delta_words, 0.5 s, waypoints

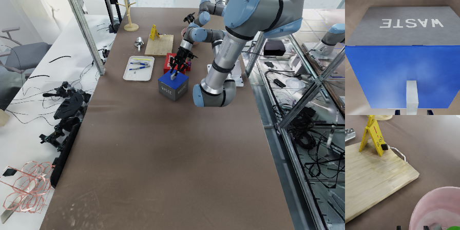R 110 881 1514, -41 74 53, 68 -14 72, 33. L 4 827 948, -42 74 -52, 77 0 -63, 36. Camera 1005, 0 81 58, 100 0 0

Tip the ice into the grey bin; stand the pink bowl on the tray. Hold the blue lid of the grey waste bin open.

R left 3 down 31 away 5 tipaway 0 open 1 L right 1 down 19 away 1 tipaway 0 open 1
